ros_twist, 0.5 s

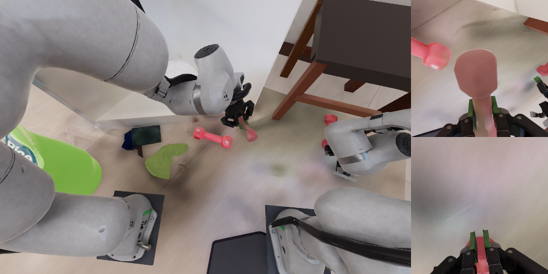R 335 -537 40, 22 -6 -97, 23 97 0, 14. L 374 -99 204, -14 -43 -89, 51 -80 31, 27. Camera 63 7 824, 36 6 -93, 9 -100 -3

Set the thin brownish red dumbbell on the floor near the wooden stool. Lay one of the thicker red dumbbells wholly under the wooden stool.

right_twist: {linear: {x: 0.043, y: -0.010, z: -0.012}, angular: {x: -0.01, y: -0.02, z: 0.00}}
right_gripper: {position: 0.014}
left_twist: {linear: {x: -0.028, y: -0.121, z: -0.080}, angular: {x: 0.06, y: -0.10, z: 0.16}}
left_gripper: {position: 0.000}
